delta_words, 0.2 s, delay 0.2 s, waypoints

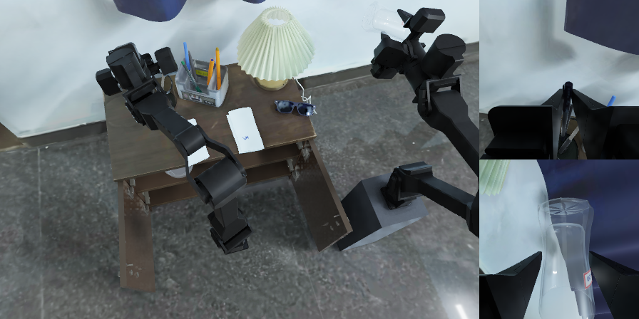R 368 607 620, -21 7 98, 24 -96 12, 55. L -258 691 589, -27 33 90, 94 -12 33, 10. Camera 900, 1 91 41, 100 -1 0

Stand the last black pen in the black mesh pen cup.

R right 1 tipaway 0 close 40 L left 1 down 25 tipnear 1 close 3
